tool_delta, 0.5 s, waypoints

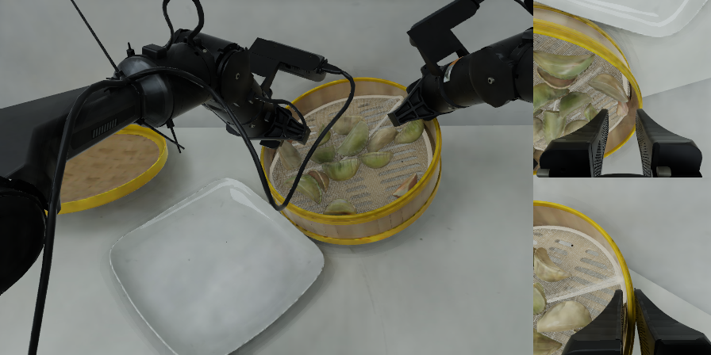R 213 389 535, -9 69 72, 85 -31 41, 9. L -2 409 484, 25 82 52, -88 -3 48, 27. Camera 531, -1 72 70, 100 2 0

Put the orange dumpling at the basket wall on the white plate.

R500500500500500500491 L461494542484502517499
